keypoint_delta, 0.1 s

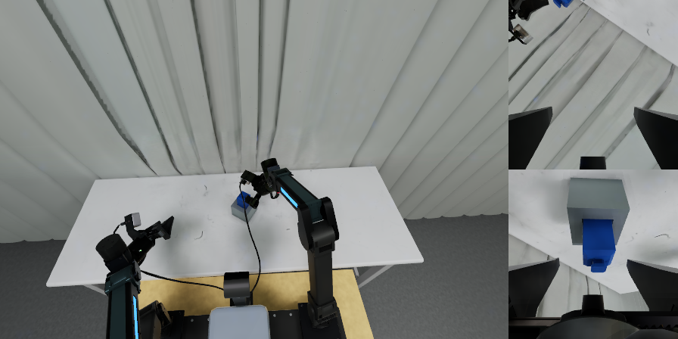R -12 836 549, -51 82 24, -47 -3 -88, 83. L -309 726 365, 37 26 89, -75 65 12, 83. Camera 1002, 0 77 64, 100 0 0

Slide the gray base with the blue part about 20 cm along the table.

R546520506454482491483480488 L500500500497503501504497499
